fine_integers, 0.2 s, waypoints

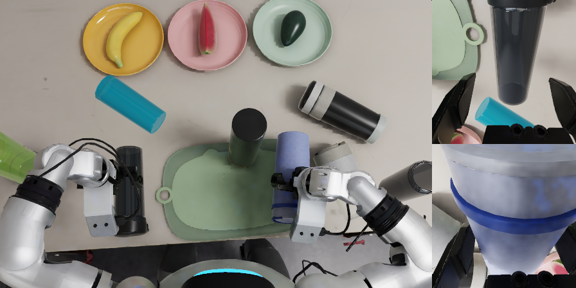R 229 -142 86, 19 17 -97, 10 98 19, 73. L 227 207 103, 3 -13 -99, 1 99 -13, 78. Camera 76 16 939, 27 0 -96, -1 -100 0
22917,-14170,8625,1681,29464,2729,7333,22735,20729,10332,54,31038,-1952,7841

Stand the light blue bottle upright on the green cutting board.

22700,-13990,8432,1489,29592,2915,3241,21678,22022,9632,-866,31809,-1364,7742
